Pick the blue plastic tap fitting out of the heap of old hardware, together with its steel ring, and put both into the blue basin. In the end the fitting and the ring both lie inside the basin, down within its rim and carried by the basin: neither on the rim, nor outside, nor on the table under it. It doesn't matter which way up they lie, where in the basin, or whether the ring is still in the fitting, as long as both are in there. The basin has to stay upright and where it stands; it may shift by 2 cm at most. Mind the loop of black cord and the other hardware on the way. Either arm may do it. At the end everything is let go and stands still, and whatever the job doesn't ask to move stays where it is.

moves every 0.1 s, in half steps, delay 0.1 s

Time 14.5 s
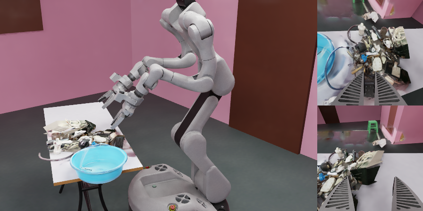C521 R409690753427562474465499594119e552626795 L435699689440580508491483598026e564635684 E500536

B522497500
B522497500
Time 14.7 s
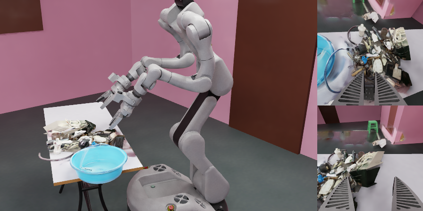C521 R407690753427562474465499594119e551626795 L434699688440580508491483598026e562635683 E500536

B517498500
B513498500
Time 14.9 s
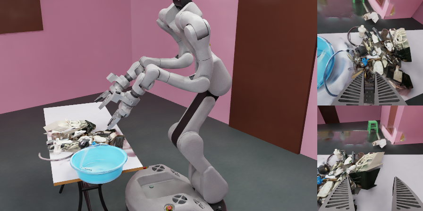C521 R404690752427562474465499594119e548626794 L431699688440580508491483598026e560635682 E500536

B508498501
hold
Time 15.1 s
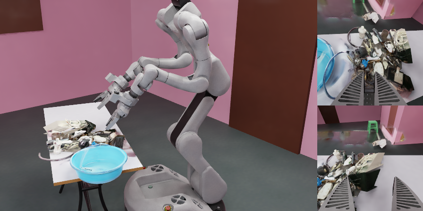C521 R403690752427562474465499594119e547626793 L430699687440580508491483598026e558635682 E500536

hold
hold
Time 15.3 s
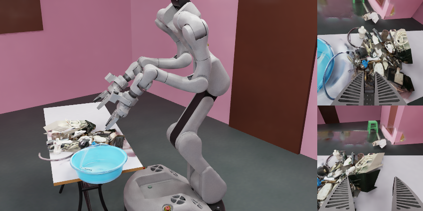C521 R402690752427562474465499594119e546626793 L429699687440580508491483598026e557635682 E500536

hold
L491508497500500494500
L481516493503502492500
L483510494
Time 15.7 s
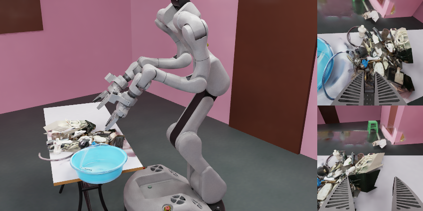C521 R402690752427562473465499594119e546626793 L428700687442581509490483598026e555635681 E500536

L494502498
hold
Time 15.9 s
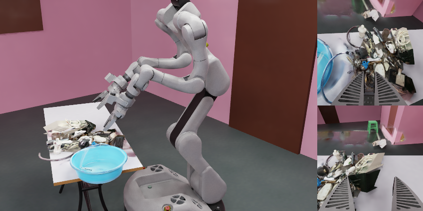C521 R402690752427562474465499594119e546626793 L426701686443581509491482598026e552636680 E500536

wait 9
L500502500e498500499
L494502504e496500494
L489500507500502500500e492500486
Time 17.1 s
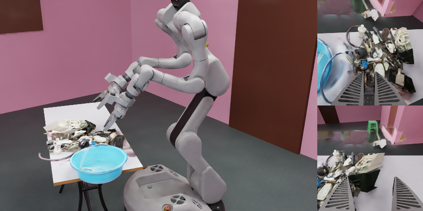C521 R402690752427562473465499594119e546626793 L426701688443581510491481598026e552636680 E500536

L482498504497504501500e489500479
L478500509499504502500e484498473
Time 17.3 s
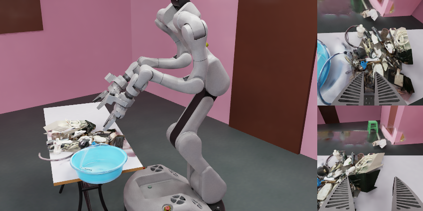C521 R402690752427562473465499594119e546626793 L425701688443581511492481598026e551636678 E500536

L476500508499504502500e482498468
L473498505497504501500e478496462
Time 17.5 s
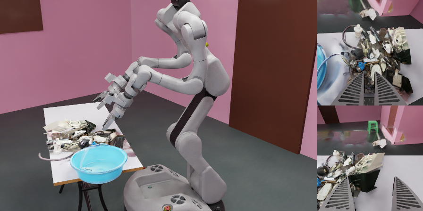C521 R402690752427562473465499594119e546626793 L424701690443581513494480598026e550635676 E500536

L473498503497504501500e475494457
L474498497e474492454
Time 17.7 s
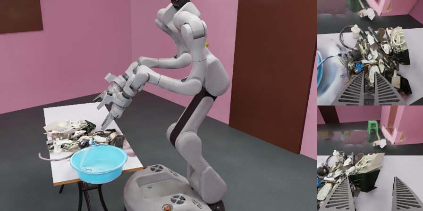C521 R402690752427562473465499594119e546626793 L421702692444581514496480598026e547635671 E500536

L477500492498502499500e474490454
L481502489499502497500e470488453
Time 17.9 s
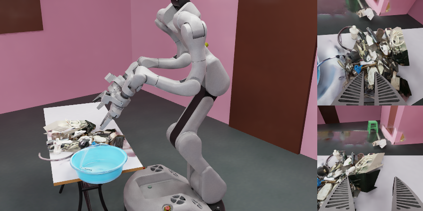C521 R402690752427562473465499594119e546626793 L420702693444582515497480598026e545634666 E500536

L485500484499500497500e470486453
L489502477498498495500e472484454
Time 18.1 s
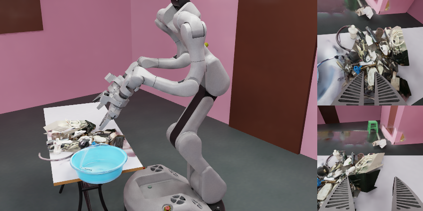C521 R402690752427562473465499594119e546626793 L419702693445582516497479598026e543633663 E500536

L493502474498496493500e472482455
L494500470498496493500e475482459
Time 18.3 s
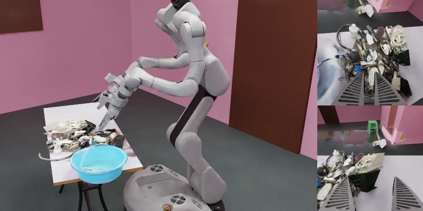C521 R402690752427562473465499594119e546626793 L419703691448584516496479598026e539631657 E500536

L497500467496496494500e478482462
L499502468496496494500e483482466
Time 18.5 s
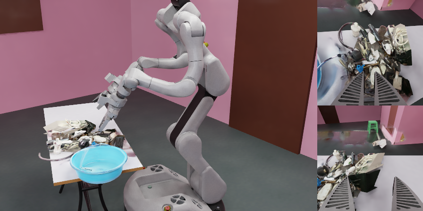C521 R402690752427562473465499594119e546626793 L419703689450585515495479598026e538630654 E500536

L501502468498496493500e483484470
L500500472498496495500e487486476
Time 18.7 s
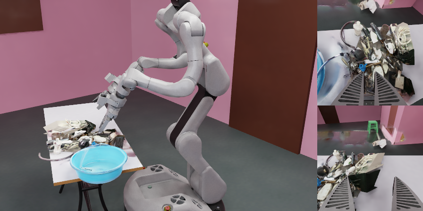C521 R402690752427562473465499594119e546626793 L420703687452587515493480598026e536628651 E500536

L498498476497496497500e491490484
L497498484e495494490
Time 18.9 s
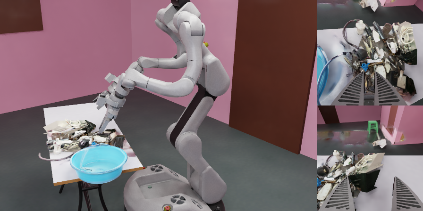C521 R402690752427562473465499594119e546626793 L420703685454588514492480598026e535627649 E500536

L497498490e498498495
L497500497
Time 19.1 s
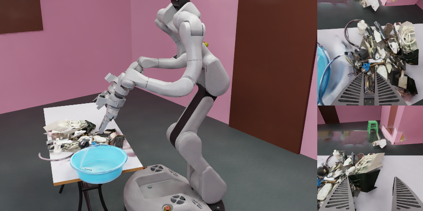C521 R402690752427562473465499594119e546626793 L420703684454588513491481598026e534626648 E500536

L496498499
L497498497
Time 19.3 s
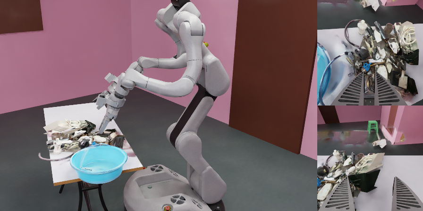C521 R402690752427562473465499594119e546626793 L420703684454588513491481598026e534626648 E500536

L497498497
L496498499
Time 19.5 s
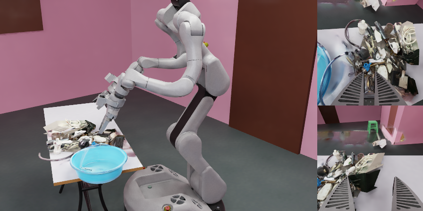C521 R402690752427562473465499594119e546626793 L420703684454588513491481598026e534626648 E500536

L495502509503502499500e488496498
L486510531507506494500e462488488
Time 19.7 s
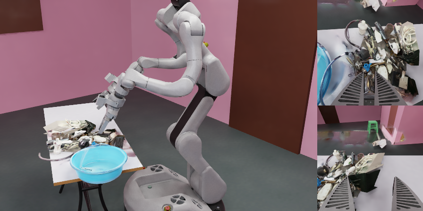C521 R402690752427562473465499594119e546626793 L420703684454588513491480598026e533626648 E500536

L479520552509512488500e427472478
L474524542508514484500e402454470
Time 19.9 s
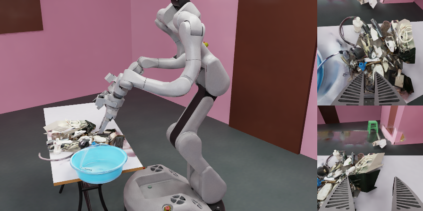C521 R402690751427562473465499594119e546626793 L420705690458589518494477597026e529624647 E500536

L472526513506512479500e389436466
L470522478502504477500e387422465
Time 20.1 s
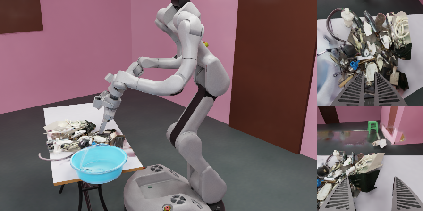C521 R402690751427562473465499594119e546626793 L419710696469592524499474596026e517618643 E500536

L466510441498496478500e397414468
L465500415494492481500e414416473
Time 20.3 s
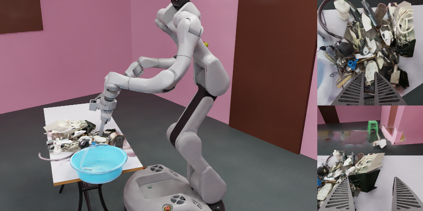C521 R402690751427562473465499594119e546626793 L418713694475594525497474596026e509612641 E500536

L467492415494490487500e437428479
L473488439496490494500e465452485
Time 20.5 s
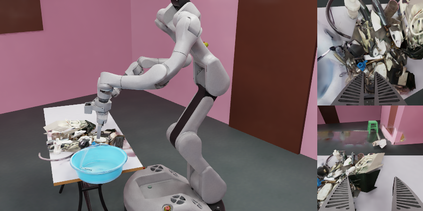C521 R402690751427562473465499594119e546626793 L416713686481596522493476597026e501605639 E500536

L484490469498494499500e486478493
L493496489
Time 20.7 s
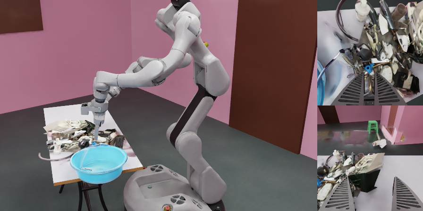C521 R402690751427562473465499594119e546626793 L413712681482596520489477597026e497600637 E500536

hold
hold
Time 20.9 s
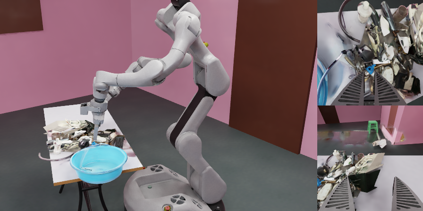C521 R402690751427562473465499594119e546626793 L413712680482596520489478597026e497600637 E500536

hold
L497510503
L492522505498500499500
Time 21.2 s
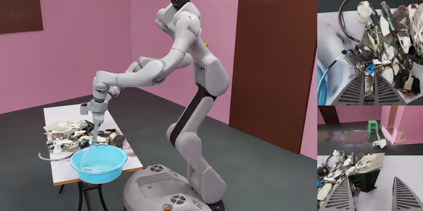C521 R402690751427562473465499594119e546626793 L413713681482596521489477597026e497600637 E500536

L490528505
L488524509
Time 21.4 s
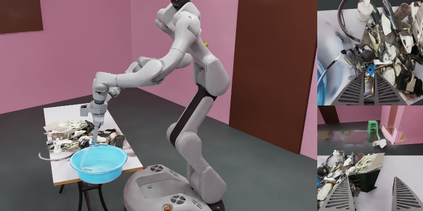C521 R402690751427562473465499594119e546626793 L413716681483597520489478597026e495600639 E500536

L490524505e479486511
L492524505e477486511
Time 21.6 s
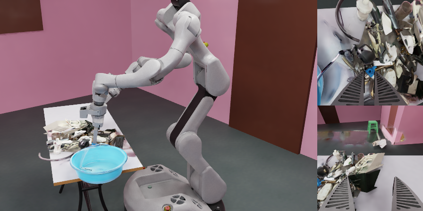C521 R402690751427562473465499594119e546626793 L413719682483597520489479597026e494599640 E500536

L485510499
L492506499
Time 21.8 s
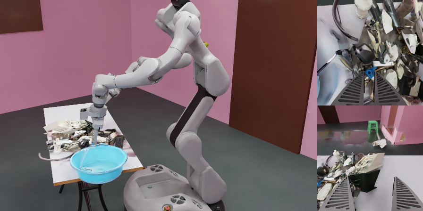C521 R402690751427562473465499594119e546626793 L411721682483596520489478597026e492598641 E500536

L496502500497500501474
L497500501498500499474
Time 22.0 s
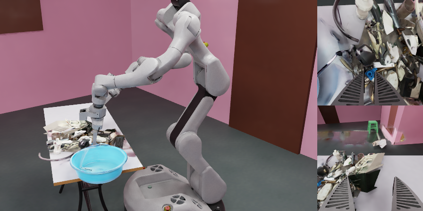C521 R402690751427562473465499594119e546626793 L411721682482597519488479597014e492598641 E500536

L499500502500502500487
L501500503500502500487
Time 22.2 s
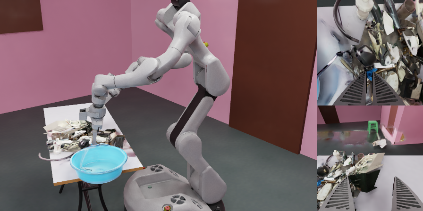C521 R402690751427562473465499594119e546626793 L411721682482597519488479597014e491598641 E500536

L502502501498502499487
L507496498
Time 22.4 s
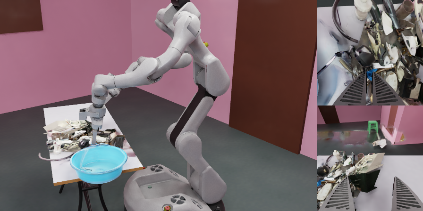C521 R402690751427562473465499594119e546626793 L410721682482597519489479597014e491598641 E500536

L514490497
L517470500
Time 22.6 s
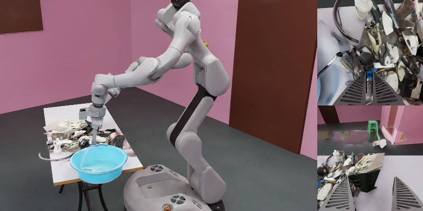C521 R402690751427562473465499594119e546626793 L411719682482597518489479597014e492598640 E500536

L520458499
L511432476500504506490
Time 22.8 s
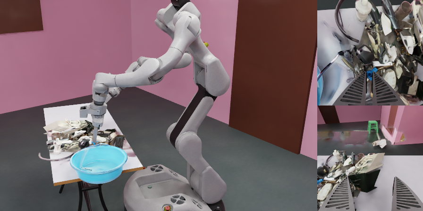C521 R402690751427562473465499594119e546626793 L412715682482597519489479597014e495598638 E500536

L505412453500506511490e544460431
L514410428500506511490e547444424
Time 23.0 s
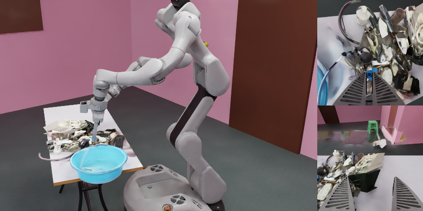C521 R402690751427562473465499594119e546626793 L414706679480596520493478597014e499595632 E500536

L510406410498504512490
L517410413498504510490
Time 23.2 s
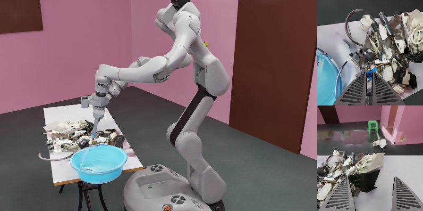C521 R402690752427562473465499594119e546626793 L414697670476595520495478598014e504590625 E500536

L526414418500504506490
L528414417498504506490e551424448
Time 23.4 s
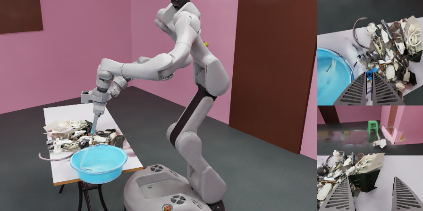C521 R402690752427562473465499594119e546626793 L416690664474594520497478598014e509586621 E500536

L527414416497504508490e553416454
L509440441500500506490
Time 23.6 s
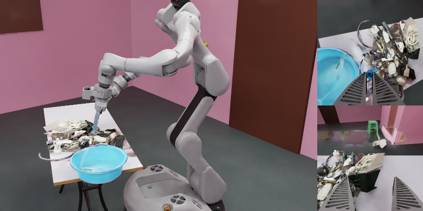C521 R402690752427562473465499594119e546626793 L419682657473594520499479598014e513580616 E500536

L502478477
L501496503
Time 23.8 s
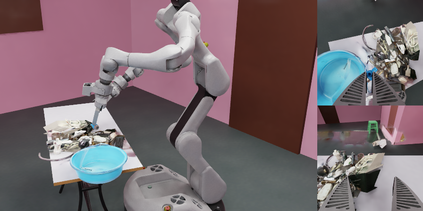C521 R402690751427562473465499594119e546626793 L420677651471594519499479598014e517575613 E500536

L500498504
L500498504
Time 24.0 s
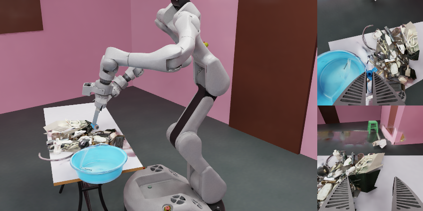C521 R402690751427562473465499594119e546626793 L420677651471594520499479598014e517575613 E500536

L502498505
hold
hold
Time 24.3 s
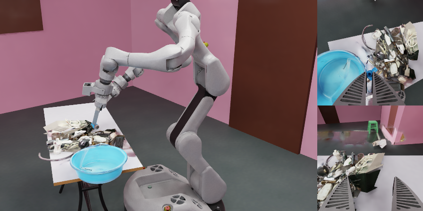C521 R402690751427562473465499594119e546626793 L420677652471594520499479598014e517575613 E500536

hold
L498504499e497500501
L494518493e495502502
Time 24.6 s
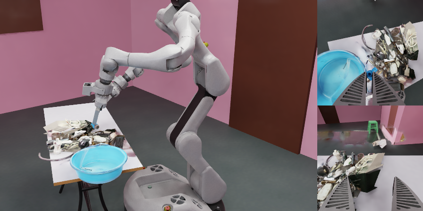C521 R402690751427562473465499594119e546626793 L420677652471593521499478598014e517575613 E500536

L489536483503496499490e488504504
L483550477504492500490e483504506
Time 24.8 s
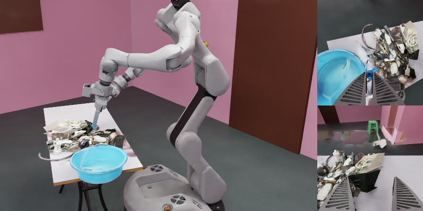C521 R402690751427562473465499594119e546626793 L420681651472594522498477597014e516575614 E500536

L478560466502492501490e480504508
L477568458502494501490e475506510
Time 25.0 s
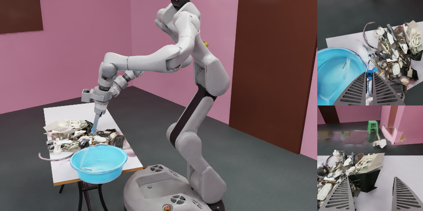C521 R402690751427562473465499594119e546626793 L419688648472593522496476597014e514576614 E500536

L482572451e472506511
L490572441e472506511
